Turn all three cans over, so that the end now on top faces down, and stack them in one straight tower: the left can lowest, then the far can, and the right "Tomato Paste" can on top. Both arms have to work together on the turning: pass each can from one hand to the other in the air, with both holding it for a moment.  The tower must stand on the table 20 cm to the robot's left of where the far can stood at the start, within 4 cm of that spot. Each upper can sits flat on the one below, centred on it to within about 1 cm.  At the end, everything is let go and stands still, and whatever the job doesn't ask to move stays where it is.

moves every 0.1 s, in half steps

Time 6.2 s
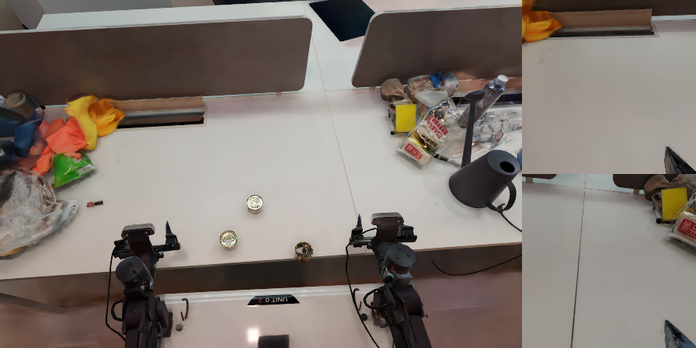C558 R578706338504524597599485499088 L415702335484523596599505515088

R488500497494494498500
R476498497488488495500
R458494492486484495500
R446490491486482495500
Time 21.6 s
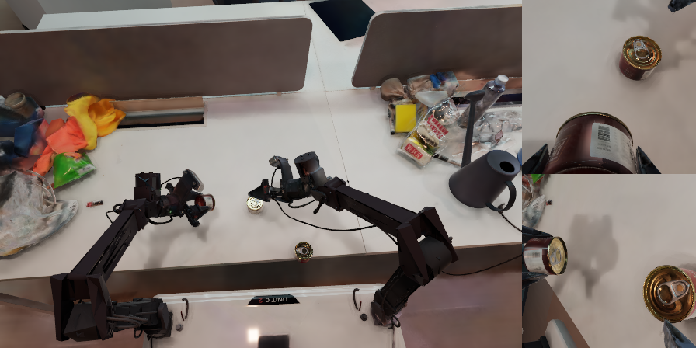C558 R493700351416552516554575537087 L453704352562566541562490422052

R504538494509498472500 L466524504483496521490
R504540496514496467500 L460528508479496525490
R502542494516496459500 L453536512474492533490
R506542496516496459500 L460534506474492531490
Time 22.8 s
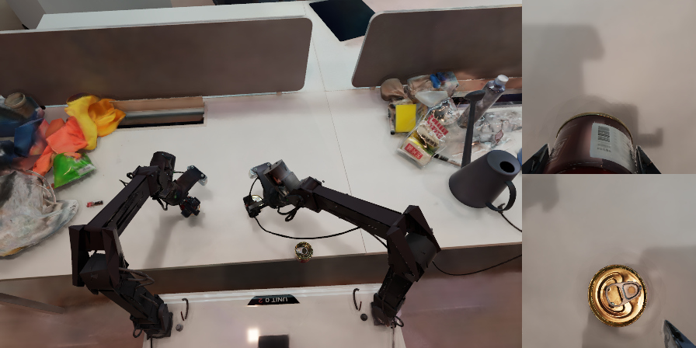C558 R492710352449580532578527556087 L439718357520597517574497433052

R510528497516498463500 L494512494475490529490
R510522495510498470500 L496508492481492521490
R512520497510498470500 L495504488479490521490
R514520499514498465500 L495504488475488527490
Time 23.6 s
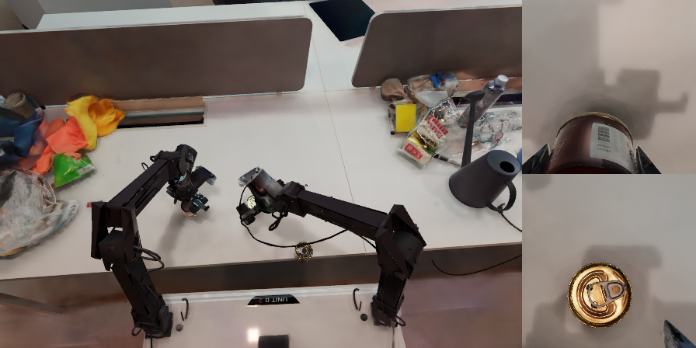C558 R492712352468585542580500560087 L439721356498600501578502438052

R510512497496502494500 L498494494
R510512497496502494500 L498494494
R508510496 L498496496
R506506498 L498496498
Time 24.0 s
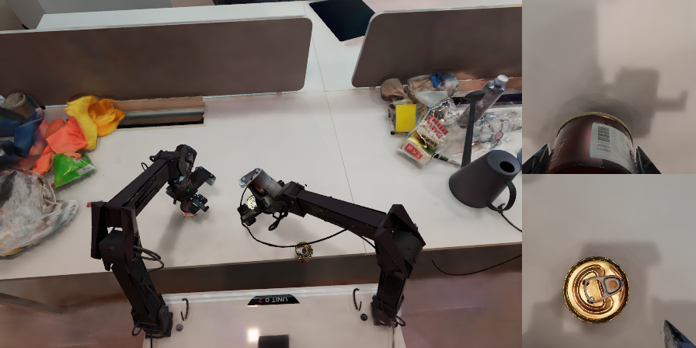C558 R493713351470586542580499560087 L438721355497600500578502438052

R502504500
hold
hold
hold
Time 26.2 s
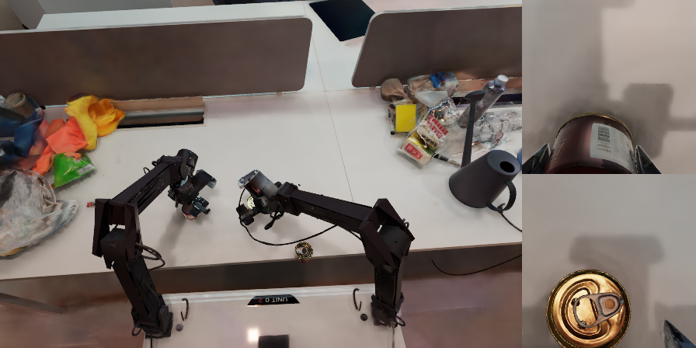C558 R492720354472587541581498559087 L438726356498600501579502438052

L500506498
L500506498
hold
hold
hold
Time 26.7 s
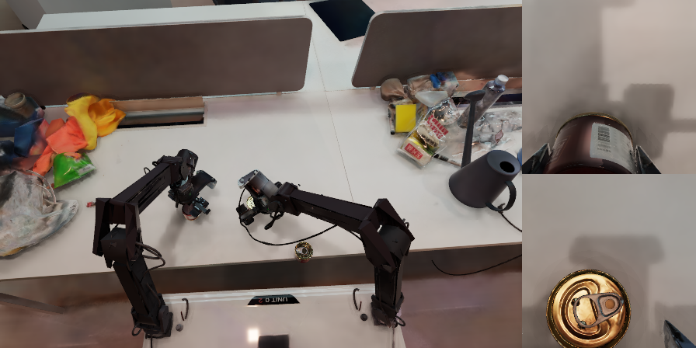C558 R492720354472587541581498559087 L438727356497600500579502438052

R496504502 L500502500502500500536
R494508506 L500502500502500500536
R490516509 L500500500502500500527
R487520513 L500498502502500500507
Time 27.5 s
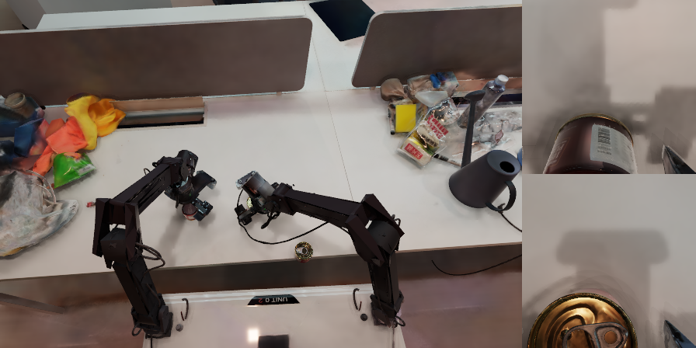C558 R490726357473587541581497559087 L438727356497600501579503438086

R492506506502498504483
R492502504502498504483
R494500500500498504460
R496502498500498502465
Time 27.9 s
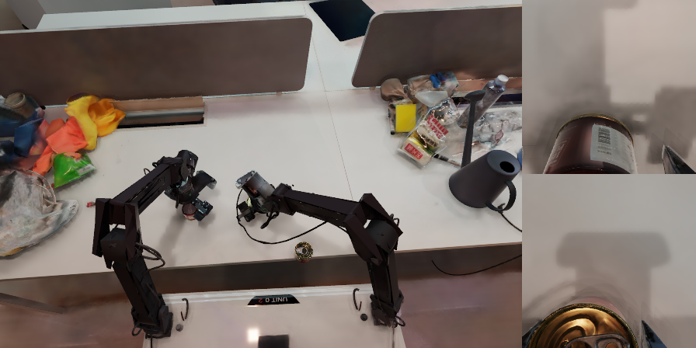C558 R490726358472586542581498559055 L438727356497600501579503438086

R496502498500498502479
R498502498500498502486
R498502498498498500486
R500502496498498500486
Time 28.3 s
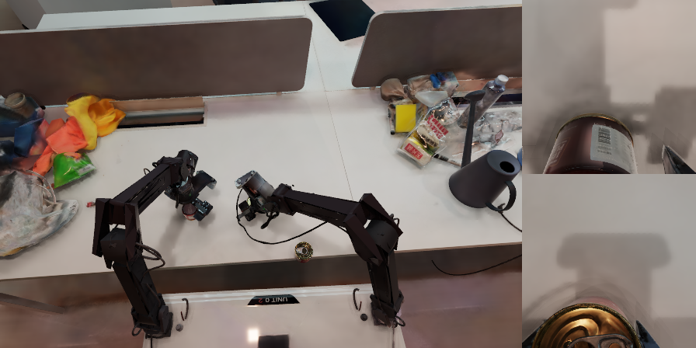C558 R489726358471586542580498559052 L438727356497600501579503438086

R500494496496498504490 L500488500502502496500
R498484496494500508490 L502478500504502492500
R498472496487502519490 L506460496513506481500
R496462496482504531490 L512450493520510469500
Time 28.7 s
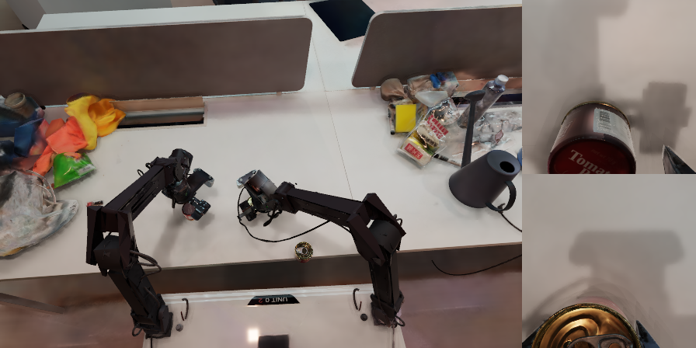C558 R489725357467587537580504560052 L438723356502600505578502438086

R494450498480504539490 L522438493524512463500
R490446499482506541490 L532434494526514463500
R488440497482506543490 L545434486526516463500
R486438493480504543490 L553432481526516463500
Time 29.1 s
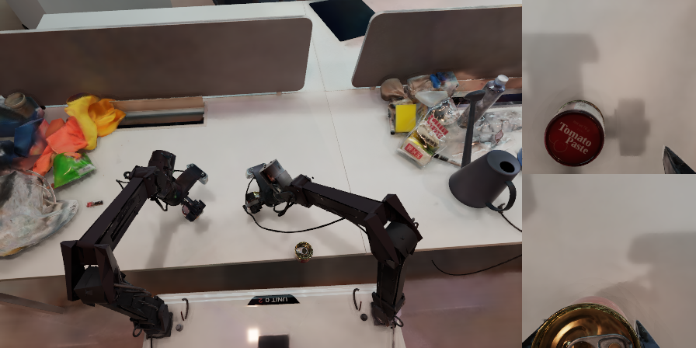C558 R490717356447581527578533554052 L443709353526594522574495432086

R488436493480504543490 L561436477526514463500
R488436491480504543490 L567442475526514463500
R487438487480504543490 L573452476526514463500
R487438485480504543490 L575456478526512461500
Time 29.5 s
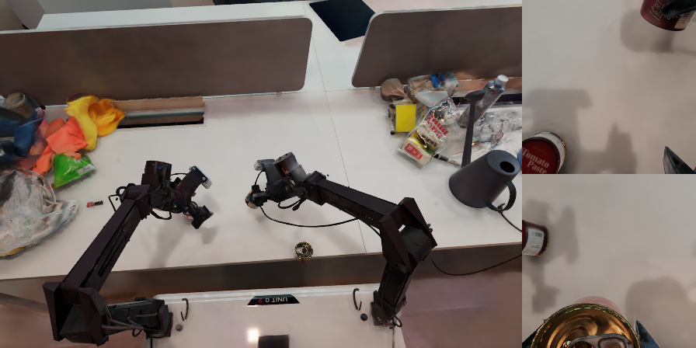C558 R489709354432571520570555546052 L453700348545583533568493427086

R488454491488502529490 L551470491517508473500
R490456492488502529490 L550474495517508473500
R491454488484502535490 L559474489522510469500
R491448484480502541490 L567472487526514463500
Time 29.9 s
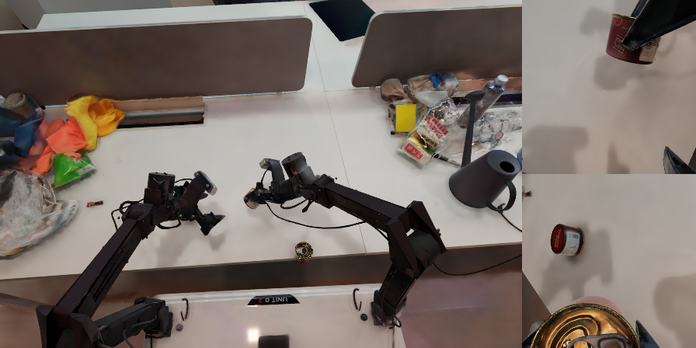C558 R489703351419557514558573535052 L464695344561568541562490422086

R491448488482502541490 L560472495528512463500
R490458494488502529490 L540478502519508475500
R490460492488502529490 L536478504519508473500
R493460490488502533490 L536482504521510471500
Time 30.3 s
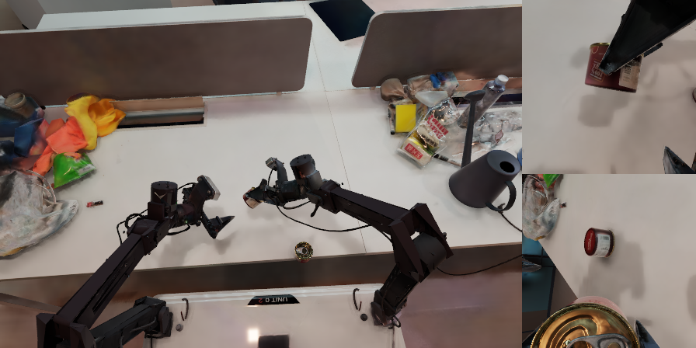C558 R488699350412546512547584526052 L470693344571553545558491419086

R493462490490500530490 L532484502519510475500
R492460494490500530490 L528478505521510475500
R494462492490500530490 L526480503521510475500
R496466492490500530490 L524484503521510475500
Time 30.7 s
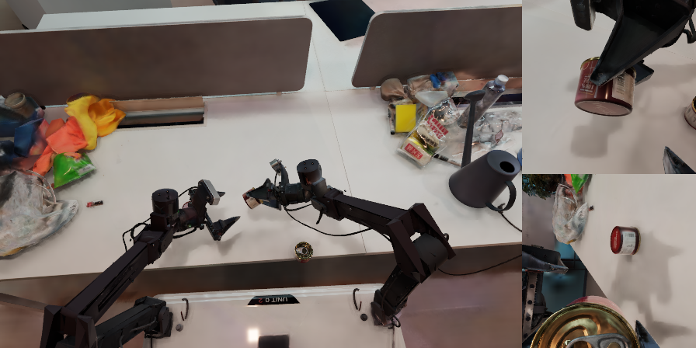C558 R488696348406532511533593517052 L475692343580537547553491416086

R494466494488502533490 L524484505523512471500
R494466494484502539490 L522482505528514467500
R496474496489500527490 L516480503521510475500
R496472498488502529490 L512476503525510475500
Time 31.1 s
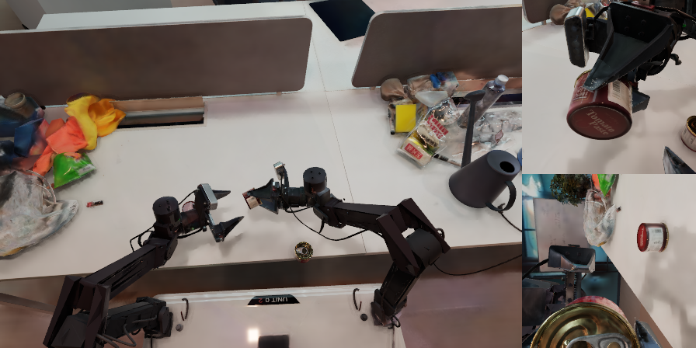C558 R487693347402514511515599506052 L478692344588516545547493412086

R498474498486502535490 L512480503528512469500
R498480496491502528490 L508484500521508477500
R498476498499500516490 L504476498515504489500
R498476500504500508490 L502484498508502496500
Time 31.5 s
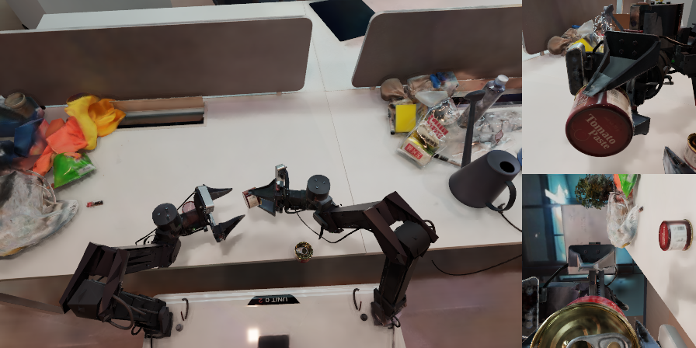C558 R487692346401503512503600500052 L479690345590502544544497410086

R498486500 L502496498
R498488500
R498488500
R498490500
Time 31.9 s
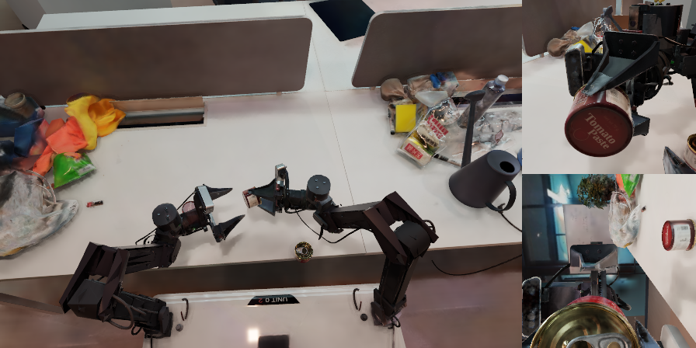C558 R487691346401502512502600500052 L479689344590502543543497410086

R498494500
R500496500
R500496502
hold
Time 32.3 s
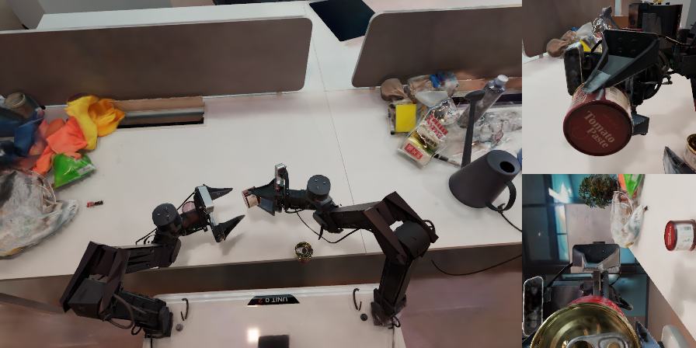C558 R487691346401501512501600501052 L479689344590501543543497410086

hold
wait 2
L514500505
L528500509
L535498516
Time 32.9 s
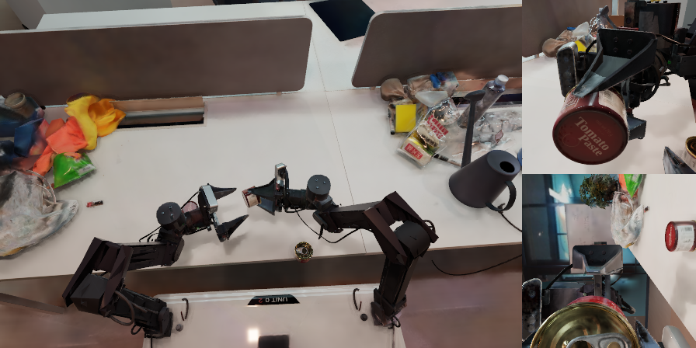C558 R487691346401501512501600501052 L483690345591502542542497409086

L535498520
L531498518
L525500515
L517498513500498500483
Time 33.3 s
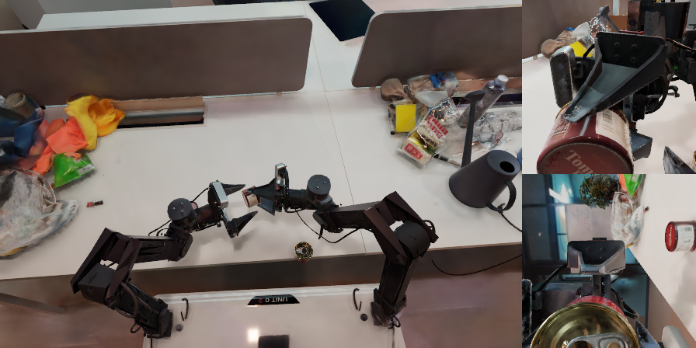C558 R487691346401501512501600501052 L488690347591502542542497409083

L510498508500498500483
L504500506500498500460
L502502504500498500465
L502500504500498500479
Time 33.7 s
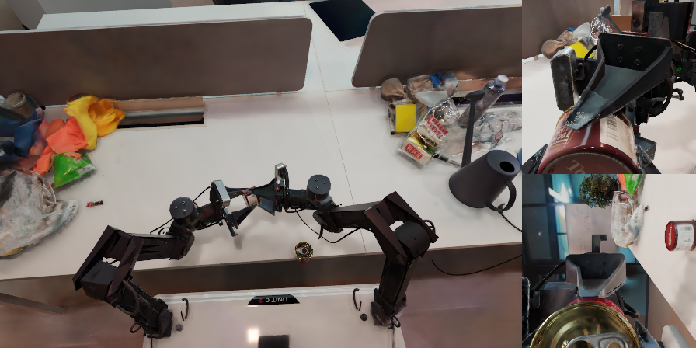C558 R487691346401501512501600501052 L489690348591502542542497410052

L502498502502500500485
L502498502502498500485
L500498500500498500485
hold
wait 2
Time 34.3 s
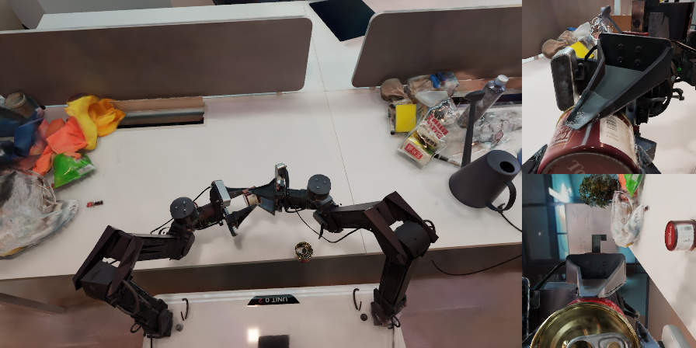C558 R487691346401501511501600501052 L489690348590502543543497410052

hold
R498500500502500498516
R500500500502500498516
R500502498500498498512
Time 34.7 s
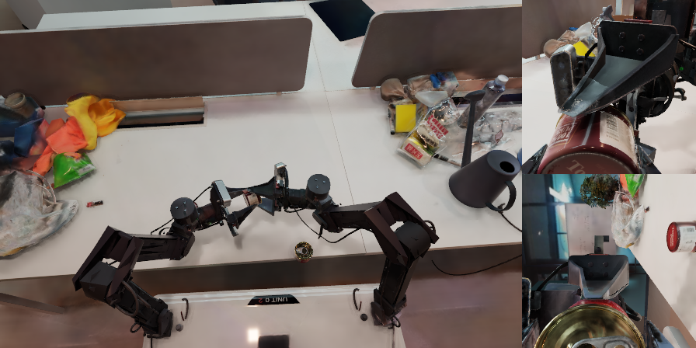C558 R486690346401501512501600502065 L489690348590502543543497410052

R502506500
R502504500
hold
hold
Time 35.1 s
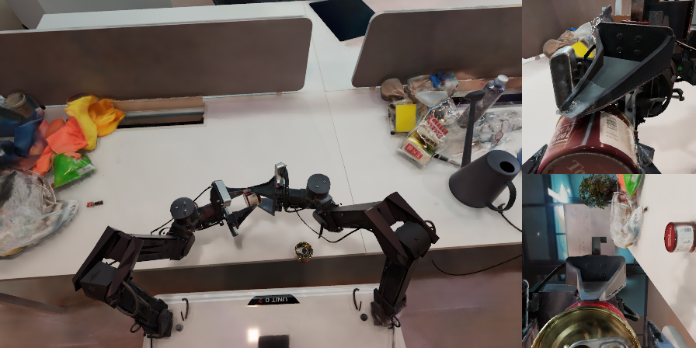C558 R487691346401501512502600501066 L489690348590502543543497410052

R512502499502500496521 L490500497498500504490
R522502501506498492521 L480502493496498508490
R536508492513496481512 L464506492485496519490
R547516482519494471500 L452512492477494529490
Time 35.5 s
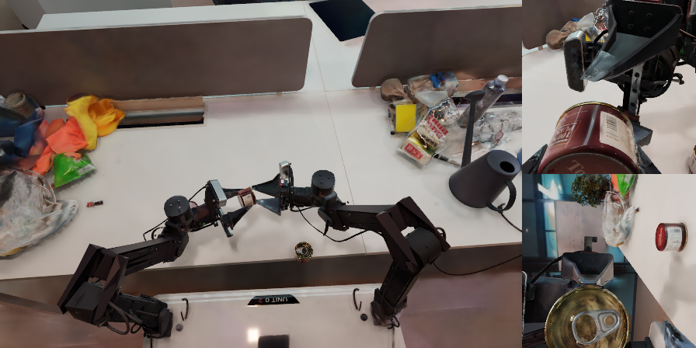C558 R492690346401508511509599508087 L484689347589510545545496411052

R556524465522492465500 L440520495472492535490
R560534453522492461500 L434528497470490537490
R561538445520492463500 L432532499470492537490
R559540445520494465500 L432530501472494533490
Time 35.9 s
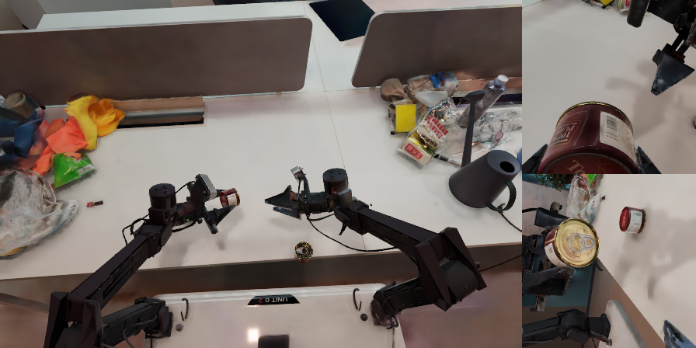C558 R503693338404528510529593523087 L472692348580536547553492416052

R542534460513496473500 L450524499479496523490
R540532460513496473500 L452522502481496523490
R546534452516496471500 L444520507481496527490
R540528458513496477500 L450518507483496523490
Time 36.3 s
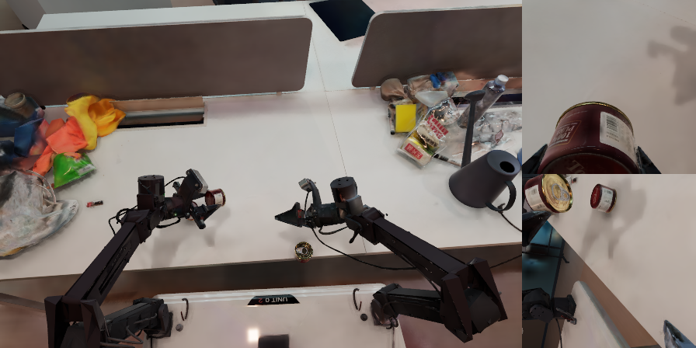C558 R511697330410542511543584533087 L461695350571553545558491419052

R540532458513496473500 L452524506479496525490
R546536452516494469500 L445528509477494527490
R536528462511496475500 L458522508483496521490
R534532460511496473500 L460524504481496523490
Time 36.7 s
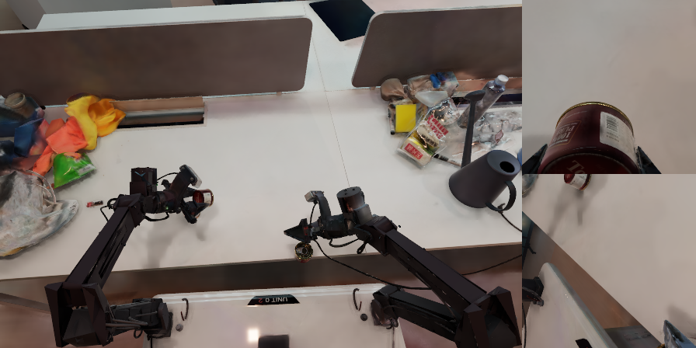C558 R518701323417554513554572542087 L452699352561568541563490423052

R538534456518494469500 L456526508477494527490
R530528467511496477500 L466520506481496521490
R527528471511496475500 L468524502479496521490
R528528469516496471500 L468524504477494525490
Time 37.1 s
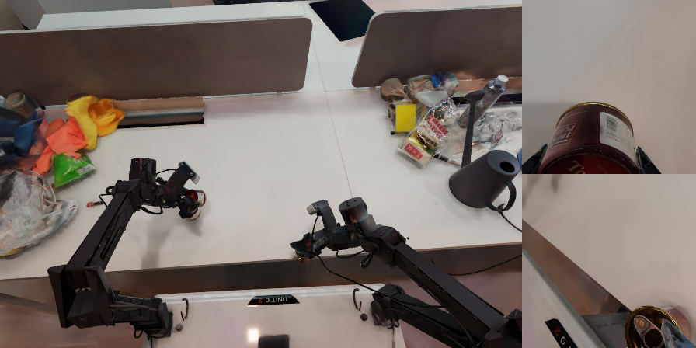C558 R523705317426565517563558552087 L445703354548581534567491426052

R523524475511498477500 L474520503483494521490
R523526481511498475500 L478520499481494521490
R521524481514498471500 L480520501477494523490
R519520483511498475500 L482518499481494521490
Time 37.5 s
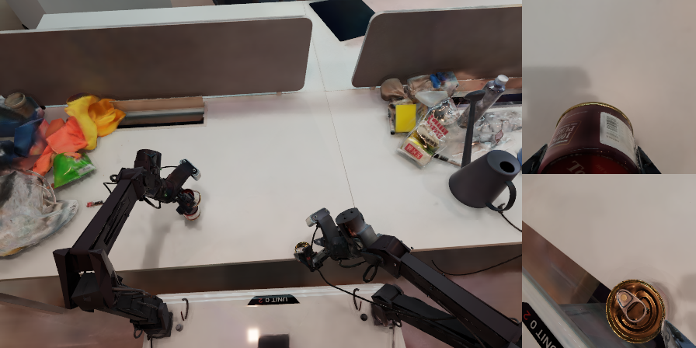C558 R526708313436574522569542558087 L441706356534590527571494429052

R517520489511498475500 L486518495479492521490
R514518491513498475500 L488518495479492521490
R514516493513498475500 L490518495479492521490
R512514495517498473500 L488518491477490527490
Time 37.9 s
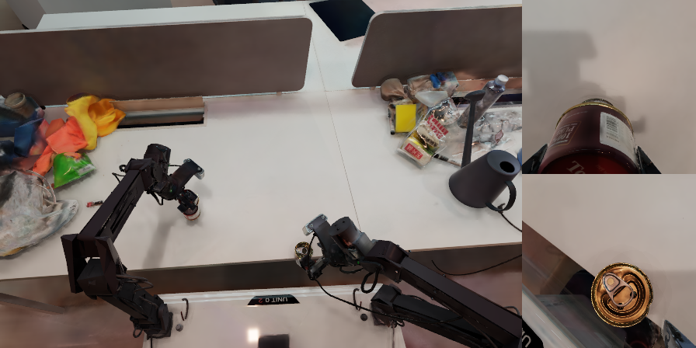C558 R528711311447580527572526564087 L439709357521596518574497433052

R512514497520498467500 L490516492472488531490
R512512501513502477500 L493512490479492523490
R512510505515502475500 L491510488477490525490
R510510503520500469500 L491510488475490529490
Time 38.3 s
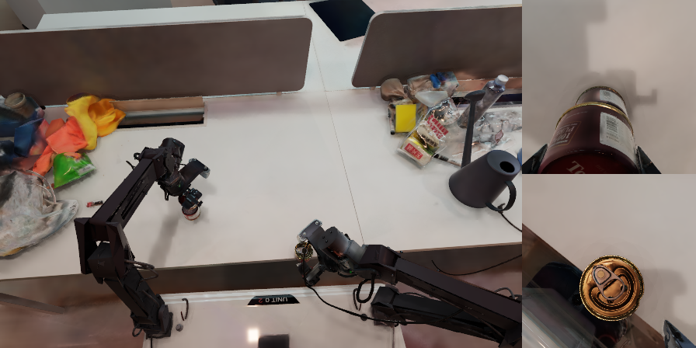C558 R529712310460585534572506569087 L438711357505600507578501437052

R508508502513502477500 L495508490481492523490
R508504506506506490500 L493504486487496511490
R506502504502506496500 L493500488494498506490
R504502502 L494500492494498504490
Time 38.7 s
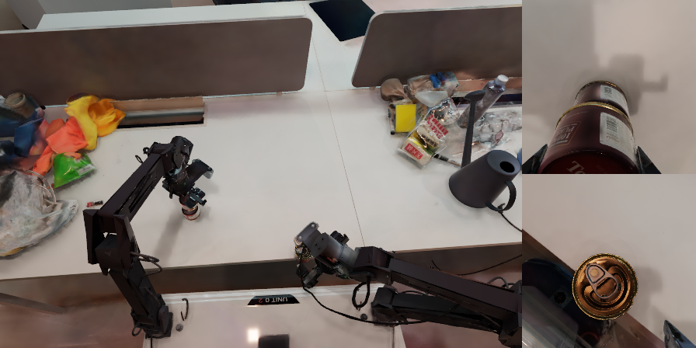C558 R530713310465586538573499569087 L438712356498600502578503438052

R504502502 L494502492494498502490
R504500502 L494502492
L496502492
L498500494
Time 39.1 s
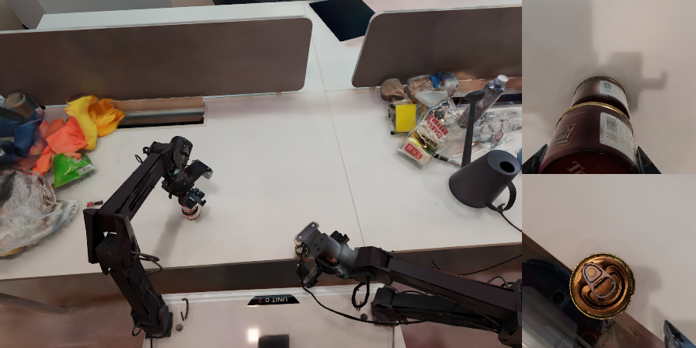C558 R530713310467586539573498568087 L438712356498600500579502439052

hold
hold
hold
hold
R498510506 L498506498
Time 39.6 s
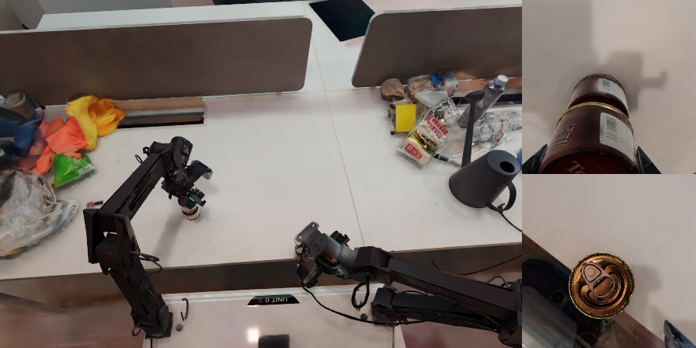C558 R530713310467586539574498568087 L438712355498600500579502439052

R495518512 L496514494
R489530517 L496520496
R485538519 L498518500
R483538519 L500514504
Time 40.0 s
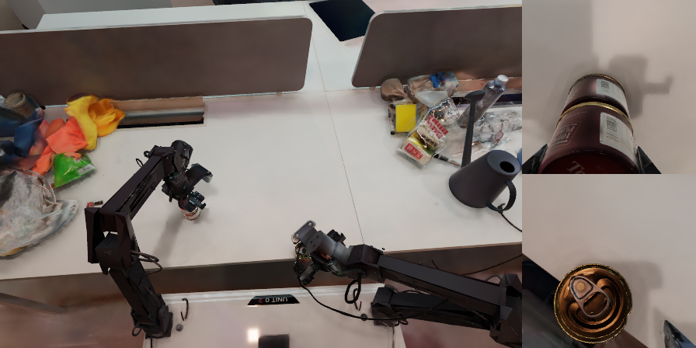C558 R529718313469586539575497567087 L437715354497600499579501439052

R483536517 L500514502
R483530515500498504500 L500512502
R483526511 L500510502
R488520507 L500508502
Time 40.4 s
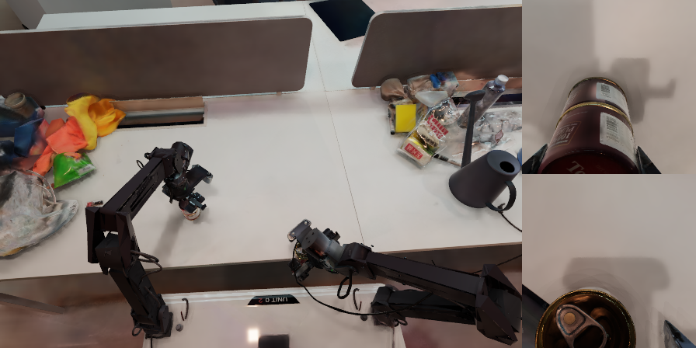C558 R527724317468586540575497566087 L437717354497600499579502439052

R490516505 L500508502
R494510504500500502483 L500508502
R494508502500500502483 L500508502
R498506500498500502460 L500508502502500500515
